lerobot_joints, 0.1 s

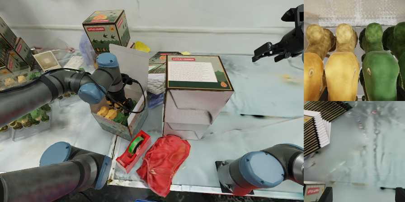R joints -72 -55 -112 -78 84 14, 376 -435 420, 46 2 -89, 4 -100 0, 87. L joints -101 -70 -133 -68 91 9, 282 195 157, 1 0 -100, -34 -94 0, 88. Camera -118 0 756, 61 4 -79, 6 -100 -1
{"right_j1.pos": -71.9, "right_j2.pos": -54.9, "right_j3.pos": -111.9, "right_j4.pos": -78.0, "right_j5.pos": 83.7, "right_j6.pos": 14.2, "right_grip.pos": 99, "left_j1.pos": -101.2, "left_j2.pos": -70.3, "left_j3.pos": -132.7, "left_j4.pos": -68.1, "left_j5.pos": 91.0, "left_j6.pos": 8.6, "left_grip.pos": 100}

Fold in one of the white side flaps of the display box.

{"right_j1.pos": -71.9, "right_j2.pos": -54.9, "right_j3.pos": -111.9, "right_j4.pos": -78.0, "right_j5.pos": 83.7, "right_j6.pos": 14.2, "right_grip.pos": 99, "left_j1.pos": -101.4, "left_j2.pos": -70.2, "left_j3.pos": -132.5, "left_j4.pos": -68.4, "left_j5.pos": 91.1, "left_j6.pos": 8.4, "left_grip.pos": 100}
